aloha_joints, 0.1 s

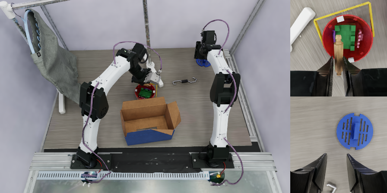R joints 0 138 124 -32 5 4, 613 -319 100, 70 -10 -71, -12 -99 2, 37. L joints -30 123 118 -71 24 81, 386 38 140, -1 -47 -89, -92 36 -17, 14. Camera -175 17 950, 51 1 -86, -1 -100 -2
[-0.517, 2.148, 2.066, -1.243, 0.418, 1.406, 0.16, 0.002, 2.404, 2.171, -0.565, 0.091, 0.073, 0.42]

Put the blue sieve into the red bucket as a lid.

[-0.549, 2.228, 2.153, -1.347, 0.353, 1.384, 0.00, -0.031, 2.466, 2.157, -0.433, 0.138, 0.107, 0.43]
